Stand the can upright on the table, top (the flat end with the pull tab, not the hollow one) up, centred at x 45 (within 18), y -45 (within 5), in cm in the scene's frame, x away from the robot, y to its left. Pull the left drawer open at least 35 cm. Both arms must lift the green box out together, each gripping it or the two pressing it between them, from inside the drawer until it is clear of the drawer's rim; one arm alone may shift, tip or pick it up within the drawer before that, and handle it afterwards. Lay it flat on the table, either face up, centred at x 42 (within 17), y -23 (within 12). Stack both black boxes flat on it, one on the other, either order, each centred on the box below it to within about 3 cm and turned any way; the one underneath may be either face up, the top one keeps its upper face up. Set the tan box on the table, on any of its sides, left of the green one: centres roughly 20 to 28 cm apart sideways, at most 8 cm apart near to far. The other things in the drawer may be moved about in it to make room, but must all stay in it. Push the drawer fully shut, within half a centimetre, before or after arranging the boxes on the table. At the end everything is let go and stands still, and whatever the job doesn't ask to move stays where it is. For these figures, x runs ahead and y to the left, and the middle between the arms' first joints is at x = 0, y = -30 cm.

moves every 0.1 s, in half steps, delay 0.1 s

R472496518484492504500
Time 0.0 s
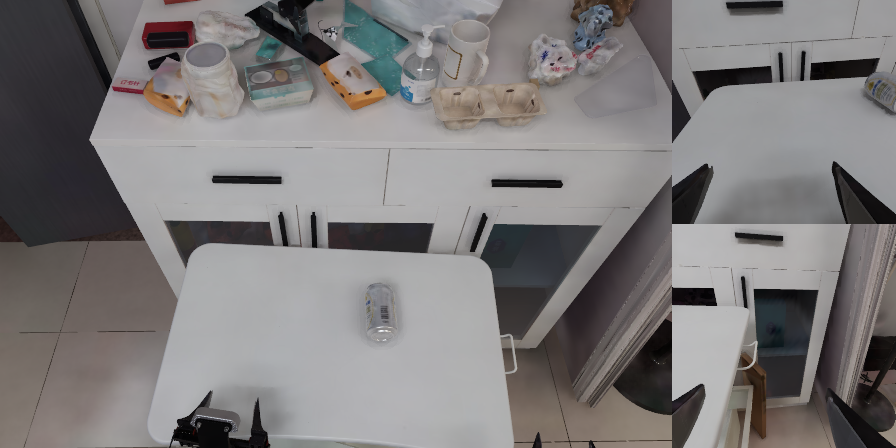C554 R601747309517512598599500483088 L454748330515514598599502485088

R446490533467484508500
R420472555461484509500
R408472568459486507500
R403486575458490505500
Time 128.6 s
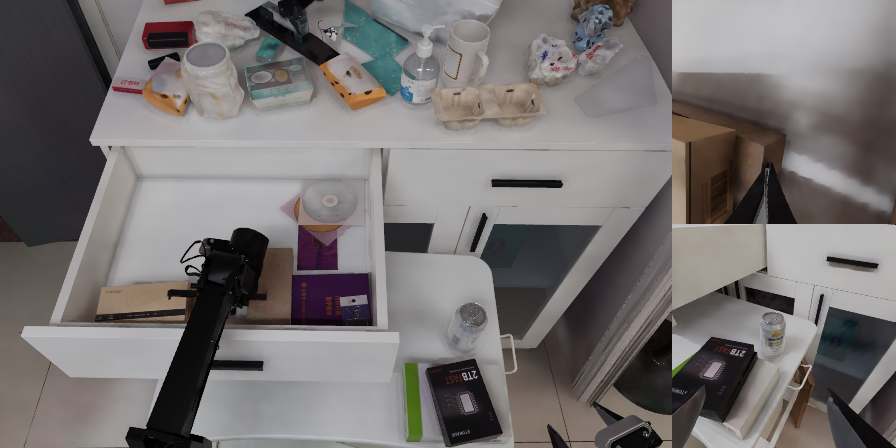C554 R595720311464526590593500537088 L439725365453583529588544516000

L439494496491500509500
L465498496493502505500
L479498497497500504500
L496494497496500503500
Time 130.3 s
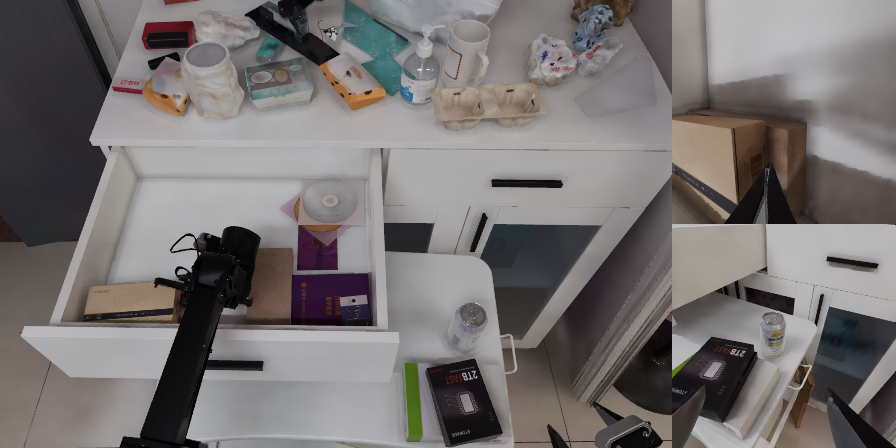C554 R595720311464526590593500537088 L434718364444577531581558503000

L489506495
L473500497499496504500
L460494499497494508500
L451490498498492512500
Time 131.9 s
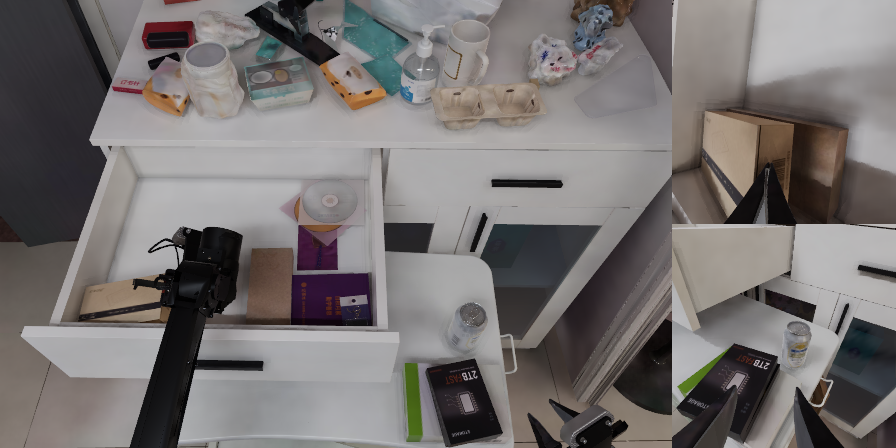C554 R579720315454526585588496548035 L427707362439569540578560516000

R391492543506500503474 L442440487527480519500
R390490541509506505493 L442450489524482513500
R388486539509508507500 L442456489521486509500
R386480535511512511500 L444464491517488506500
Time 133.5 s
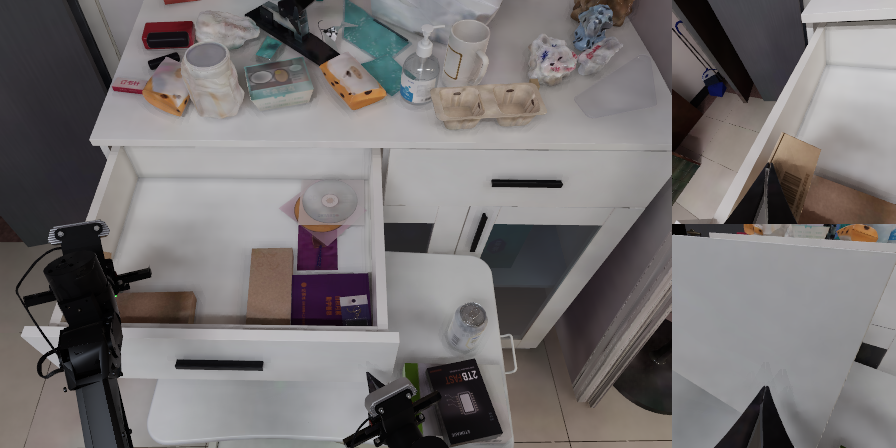C554 R514720329458512590590498543000 L401683361457547577590520538000

R504492501 L476534515503528463500
R504494499 L478534515502524469500
R504494501 L480532515499522476500
R504494501 L495502511500530488500
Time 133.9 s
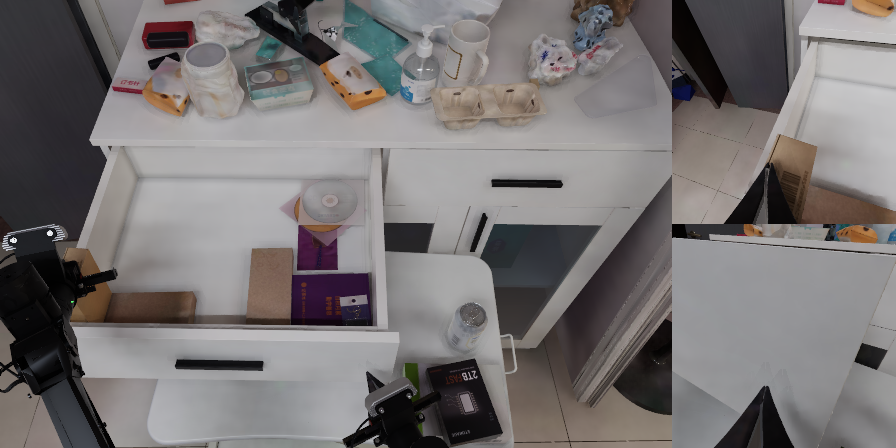C554 R514720329458512590590498543000 L392683362472546584595504530000

R504494501 L507472507503538496500
R504494499 L517474494504538497540
R504492499 L516484482504536499540
R504494499 L513498476500532500540
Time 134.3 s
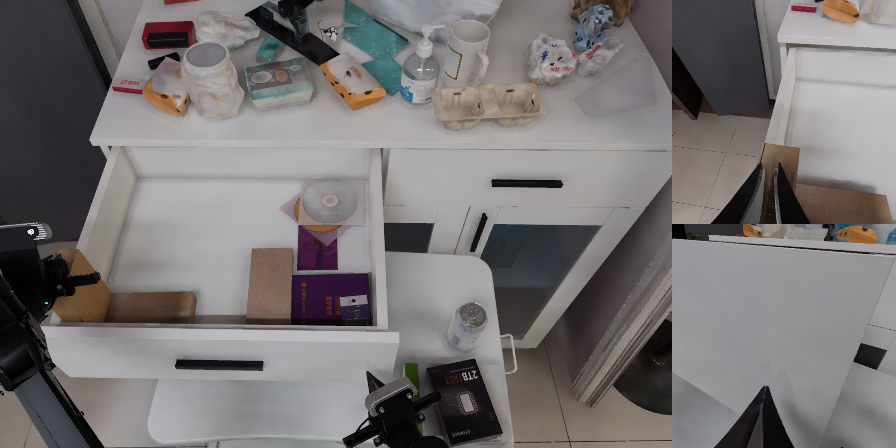C554 R514720329458511590591498542000 L391680363487545588599501514011

R504496499 L513502478500532500536
R504496499 L513500488502522498523
R504496499 L512500498502514498510
R504496499 L511498505502508498500
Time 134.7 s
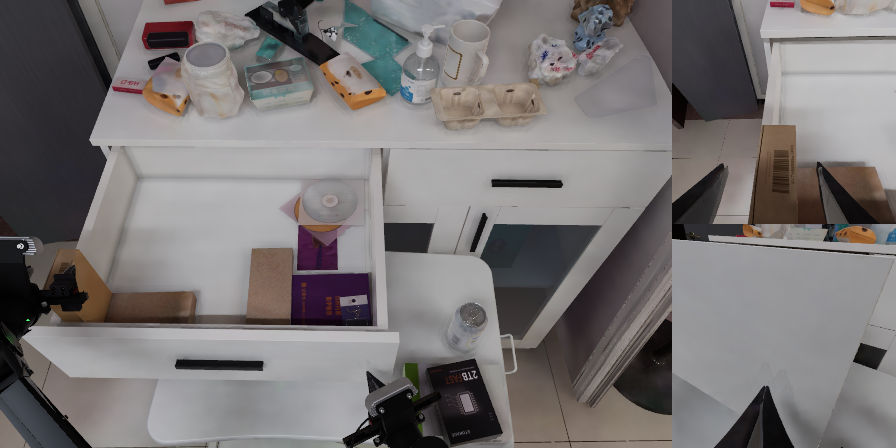C554 R514720329458511590591498542000 L391679357498546589600502501065

R504496499 L509498505504508497500
R502496500 L507498505504506497500
L507498505504506497500
L507494505504506497500
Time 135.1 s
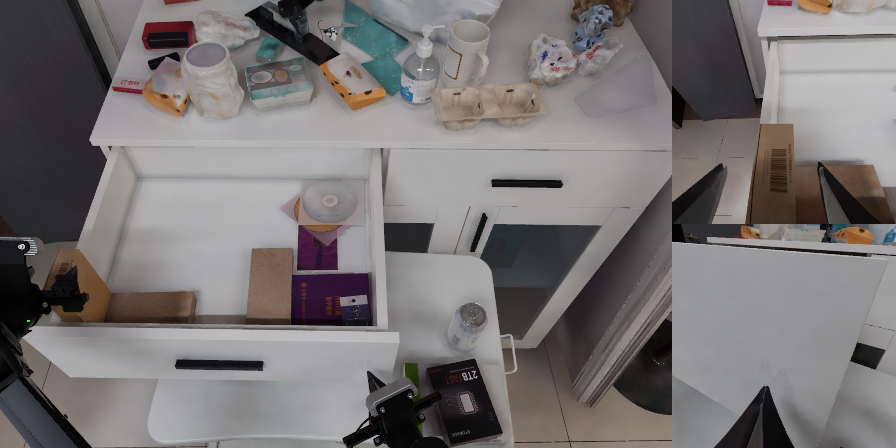C554 R514719329459511590591499542000 L392680357500547588600501500067

L507494505504506497500
L507494505504506497500
L507496505504506497500
L507498505504506497500
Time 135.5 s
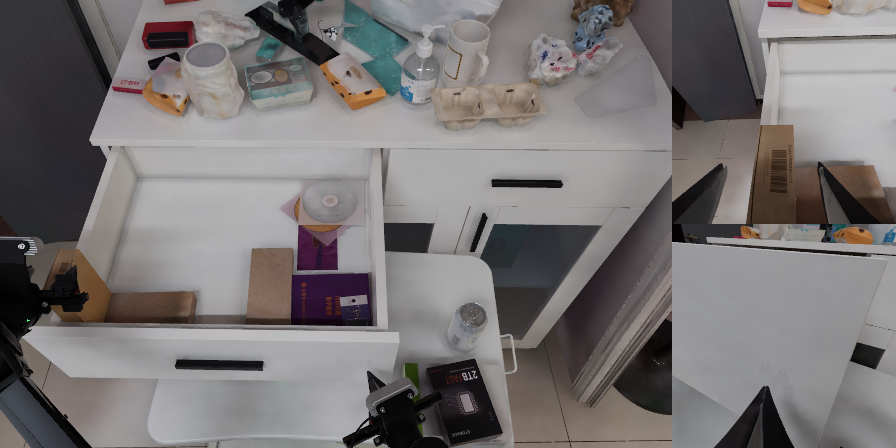C554 R514719329459511591591499541000 L392680357499546589600502500067

L507498505504506497500
L507496505504506497500
L506494503504506497500
L506494503504506497500
L509494505504506497500
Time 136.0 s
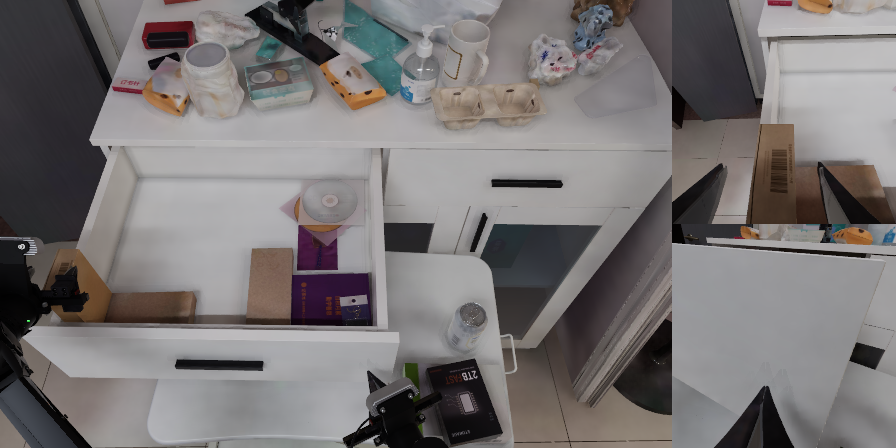C554 R514719329459511591591499541000 L392680357500547589600502500067

L509496505504506497500
L506496503504506497500
L505512507504506497500
R500500502 L505528509504506497500
L501534510
L501532510506504501500
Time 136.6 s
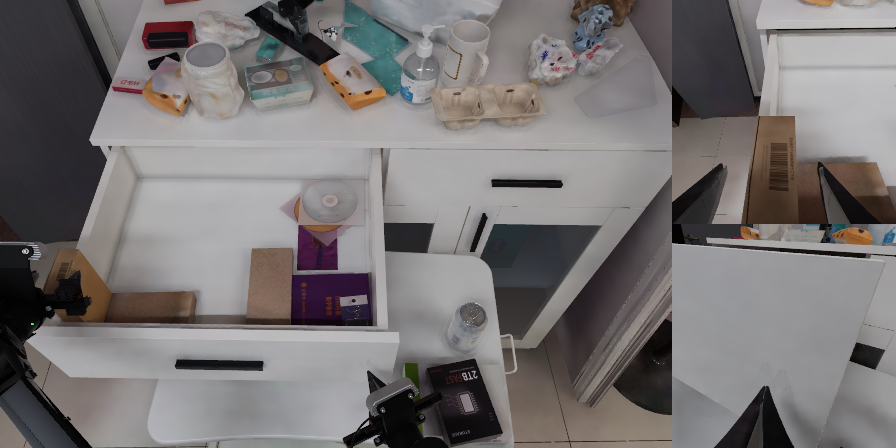C554 R514719329459511591591499541000 L391685358500547588600500499067

L501524510506502501500
L501518510
L503506508504502501460
L503498506504504499460
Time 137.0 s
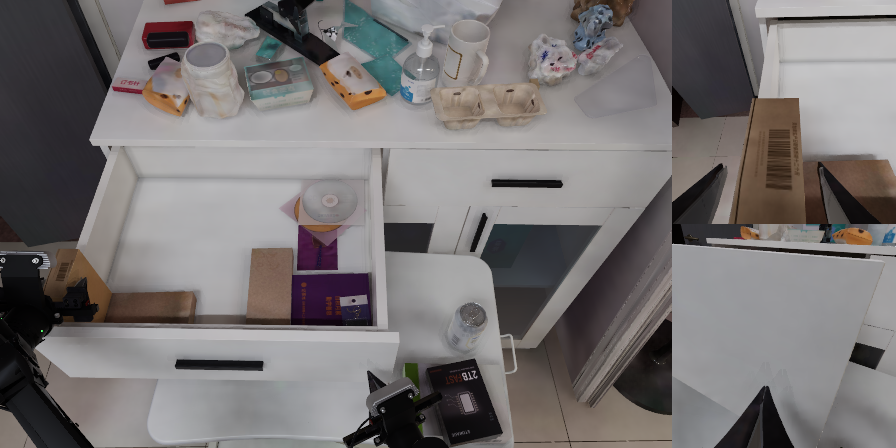C554 R514719329459511591591499541000 L391691359500547588600501500067

L504494503504504499460
L503494504504502499466
L503494504504502499466
L501494504504502499466
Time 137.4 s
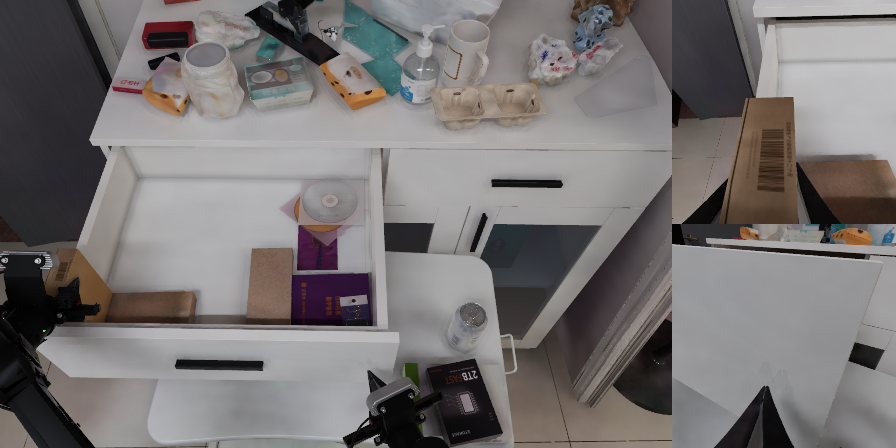C554 R514719329459510591591499541000 L392691359500546589600501499035

R501500508 L509466505
R500500518 L517438506
R501502520 L526404499514498500490
R498502518 L533392492522496499490
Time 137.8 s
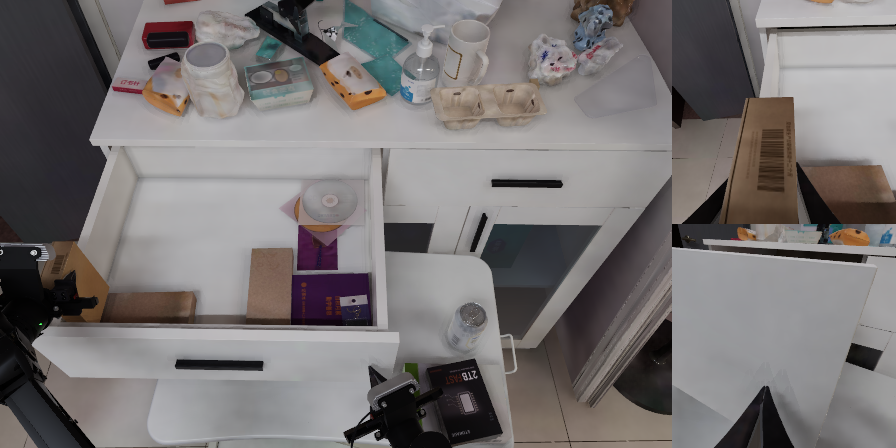C554 R515719331460510591591499541000 L392686359499546589600502500035

R498500518 L539380487528494498490
R498500518 L542368484532492498490
R521498540502512498500 L560390484526498499490
R544494561502524498500 L577416484520506497490
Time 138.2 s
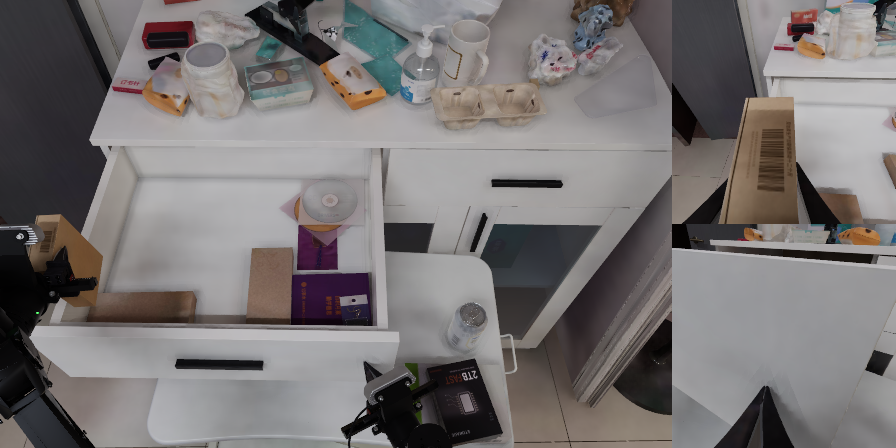C554 R512719333456510589590500544000 L399662356492531595600502507035

R548494572502524500500 L593456484510514497490
R546494577502522500500 L603482483502518498490
R543494583502520500500 L607494484498522500490
R540496590502520498500 L605498484498522500490
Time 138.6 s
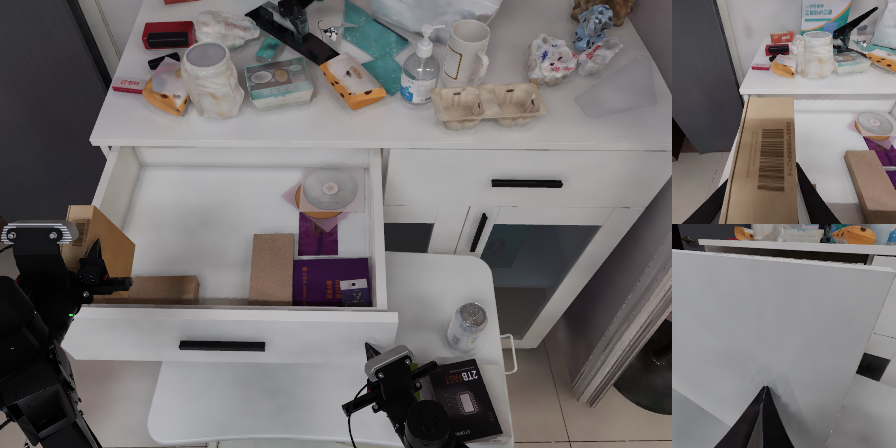C554 R514718343458510590591500542000 L417654352500527596600502500035

R541494596502518498500 L605498484498522500490
R541494601502518498500 L605496484498520498490
R541494601502518498500 L603496485500520498490
R541494601504516497500 L601496485500520498490
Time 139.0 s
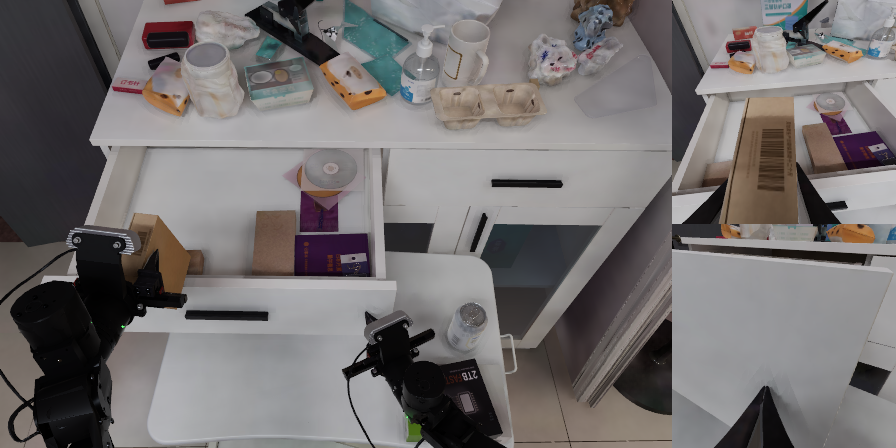C554 R514718358459511591591500541000 L438655349513530595599502486035

R540494592504516497500 L601494487500520498490
R539496586502516500500 L601496487498518498490
R536496572500514500500 L589494488498516498490
R532498562500512498500 L578492492500514498490
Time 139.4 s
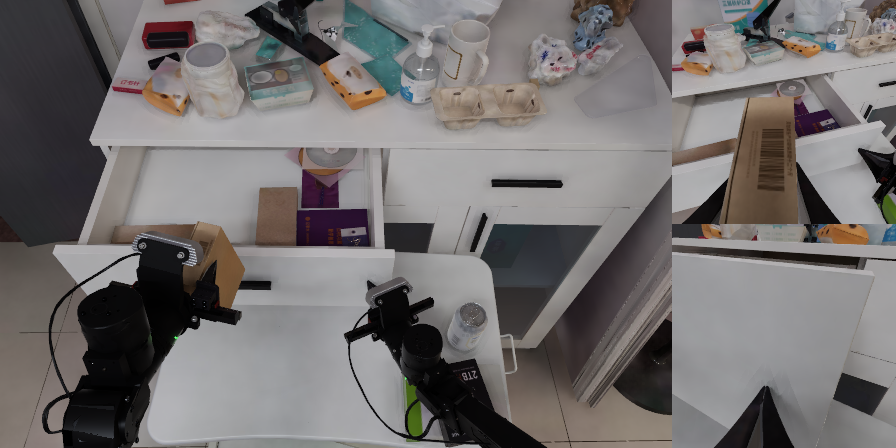C554 R516717372461510591592499540000 L458655345525532591596502473035

R529500549500512498500 L544494500500506498490
R527500539500512498500 L517496506
R526502527500510498500 L505494505
R524502517500510498500 L507492505
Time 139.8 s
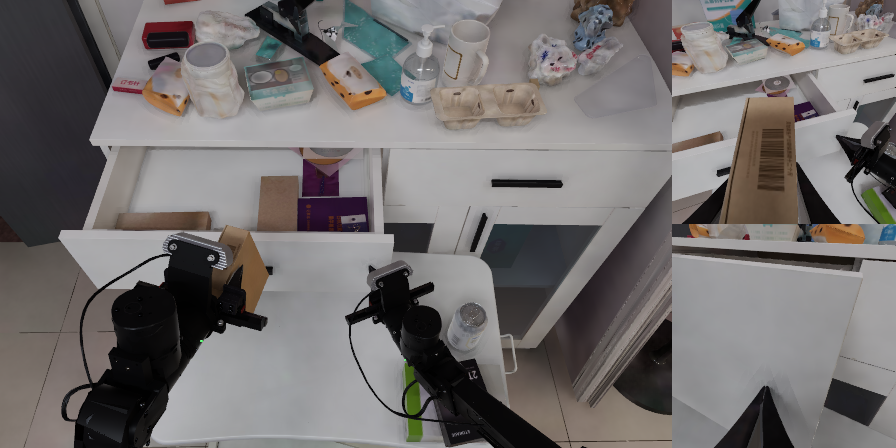C554 R517717379462510592592499539000 L465655344528534590595502470035

R524502513500510498500 L507492505504504497490
R524502513500510498500 L507492505504504497490
R524502513500510498500 L509492505504504497490
R524502513500510498500 L508490503503504496490
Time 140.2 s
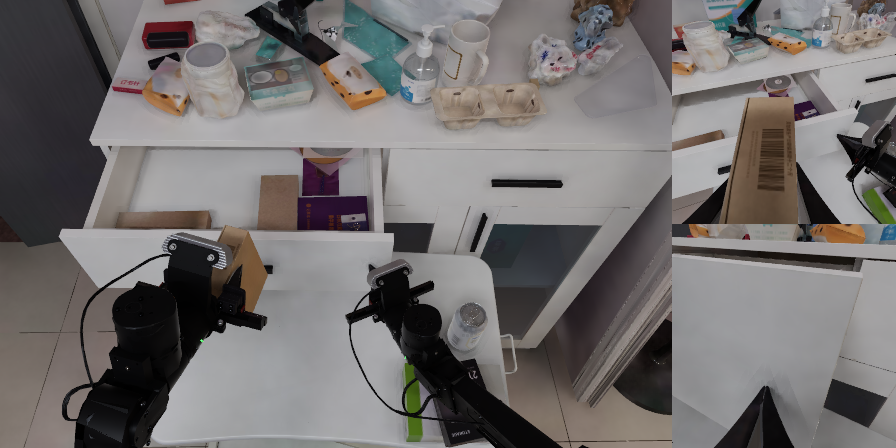C554 R517717380461510592592500539000 L465656344527534590595502470035

R524502513500510498500 L508490503503504496490
R524502513500510498500 L508490503504504497490
R524502513500510500500 L508490503506504497490
R524502511500510500500 L508490503506504497490
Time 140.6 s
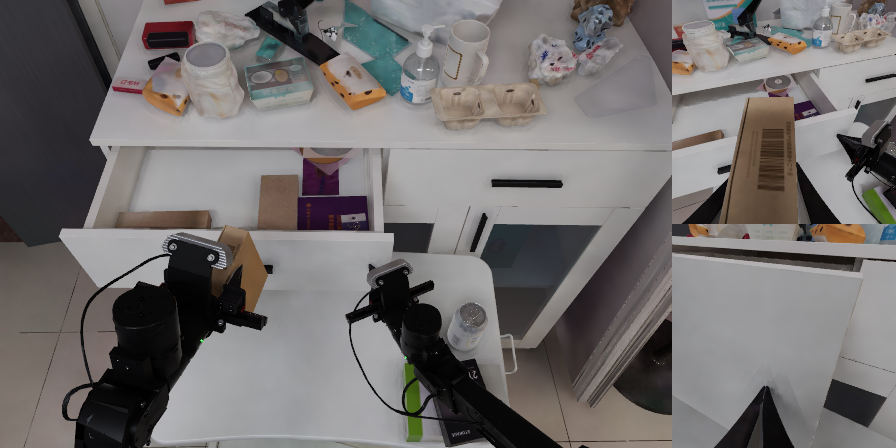C554 R517717380462510592592499539000 L465656344527534590595502470035

R519502510502510500500 L509488505506504497490
R515502506502508500500 L509486505506504497490
R513500506500506500500 L509486505505504495490
R513500504500506500500 L509486505505504495490
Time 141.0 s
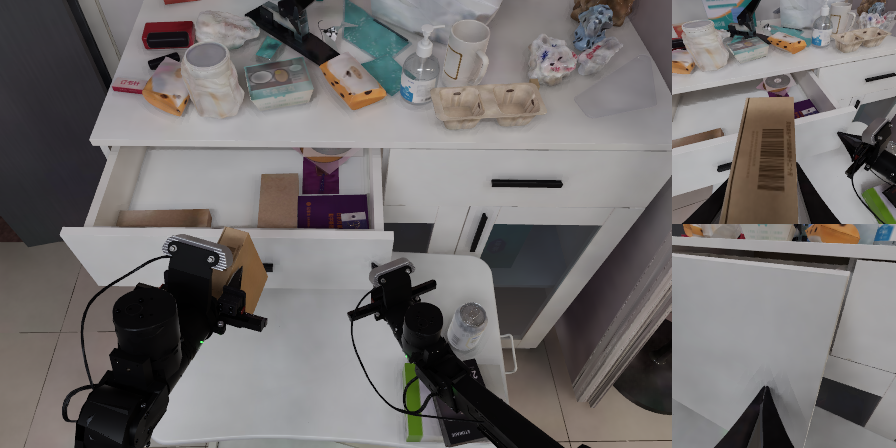C554 R518717381463510592593499537000 L465656344527534590595502470035

R513502504500506500500 L509486505506504497490
R513502504500506500500 L509486507506504497490
R513502504500506500500 L509486505506504497490
R513502504500506500500 L509488505504504497490
R513502504500506500500 L509488507504504497490
R513502504 L509490505504504497490
R511502505 L509492505
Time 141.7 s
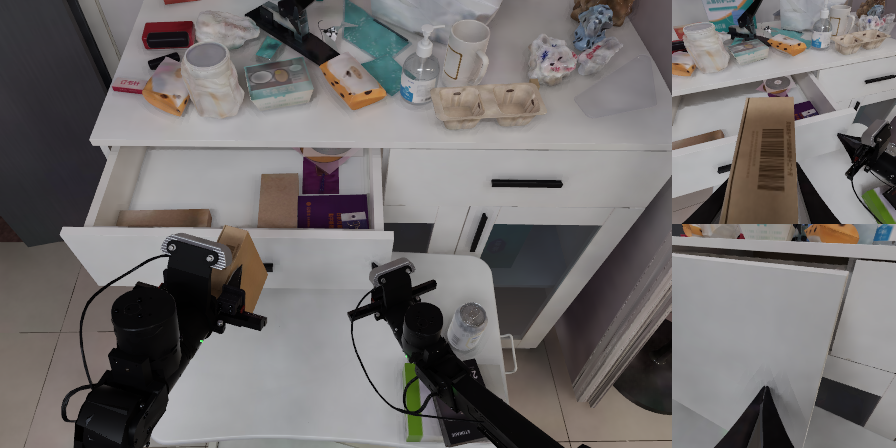C554 R519717381464510593593499537000 L465655344527534590595502470035

R506500503 L509492505504504497490
L509492505
L509492505504504497490
R496500499 L509490505504504497490
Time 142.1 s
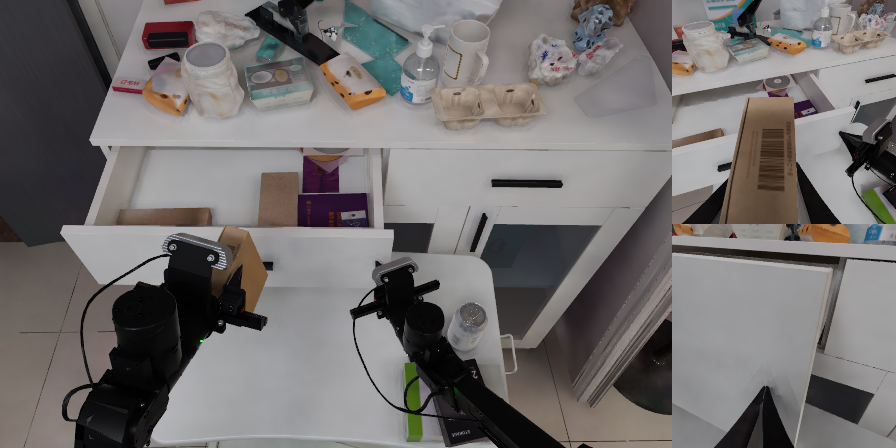C554 R520717381466510594594499534000 L465656344527534590595502470035

R496500499 L509490505504504497490
R496500497 L508490503504504497490
R496500497 L509492505504504497490
R496500499 L509492505504504497490
R496500499 L507490505504504497490
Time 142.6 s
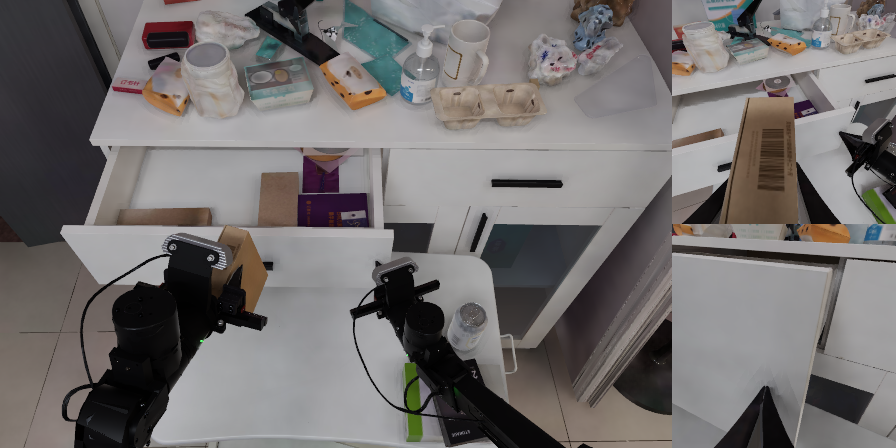C554 R520717381466510594594499534000 L465656344527534590595502470035

R498500498 L507490505504504497490
R496500499 L508490503503504496490
R496500499 L511492505503504496490
R498500498 L511492505504504497490
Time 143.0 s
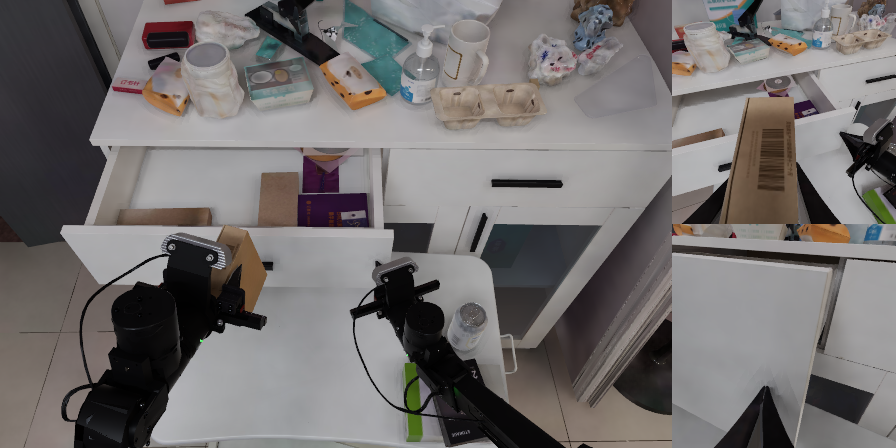C554 R520717381466510594594499534000 L465656344527534590596502470035

R496500499 L509490505504504497490
R496500499 L508488503504504497490
R498500498 L506488503504504497490
R496500499 L507492505504504497490
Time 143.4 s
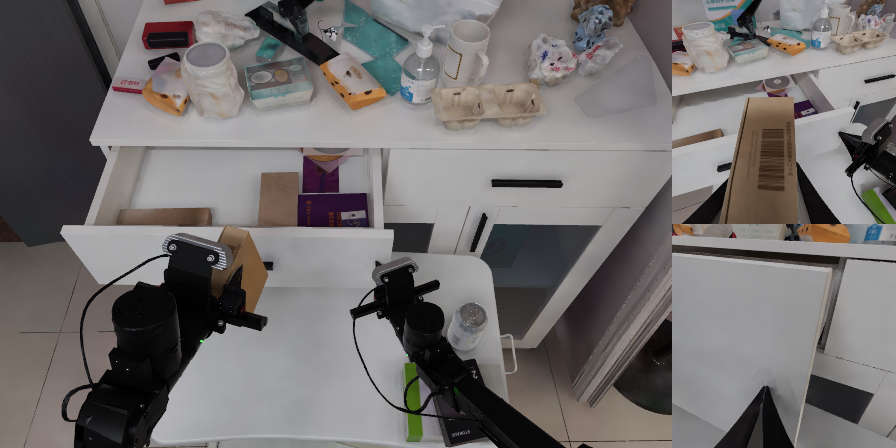C554 R520717381466510594594499534000 L465655344528534590595502470035

R496500499 L507494507
R498500498 L509492505504504497490
R496500499 L511488505505504495490
R496500499 L509486505505504495490
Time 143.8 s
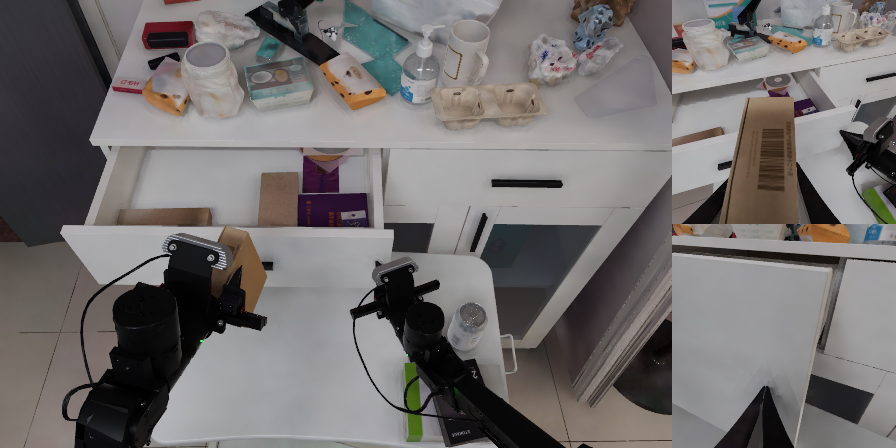C554 R520717381466510594594499534000 L465656344527535590596502470035

R496500499 L509486505506504497490
R498500498 L509486505506504497490
R498500498 L509488505506504497490
R496500499 L509488505506504497490
R515502476 L511526507502504498490
R533504455 L515564506500506498490
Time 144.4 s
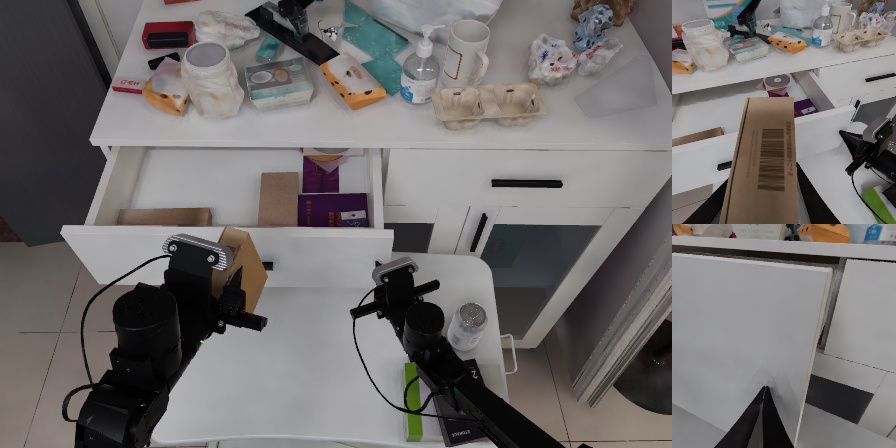C554 R522718381468510594595499533000 L465657344527535590595502470035

R544506436495486493500 L517594508498506498490
R534504423492472489500 L520602512500506498490
R550528419485462478500 L520606512502506498490
R562552419478454471500 L520604512502506500490
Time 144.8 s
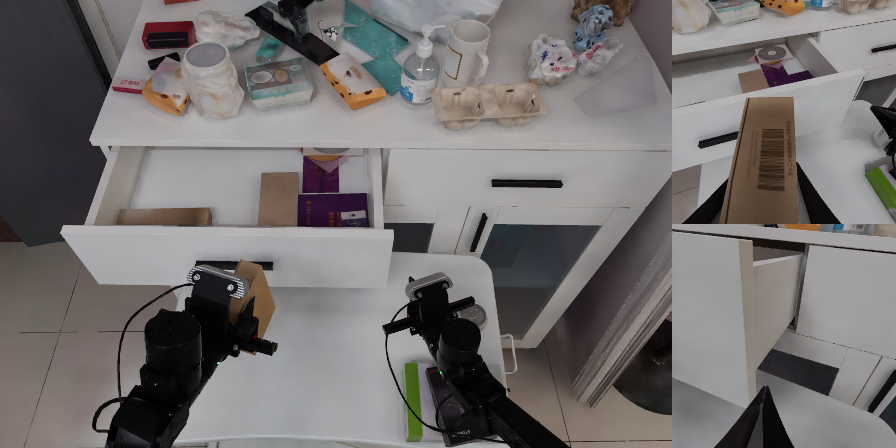C554 R538720373470516594595494531000 L467681344528542586595501468035

R564564419474448469500 L518602512502504500490
R562566419472446469500 L518604512502504498490
R560568416472446473500 L518604514502504498490
R559570414473446479500 L520604514502506498490
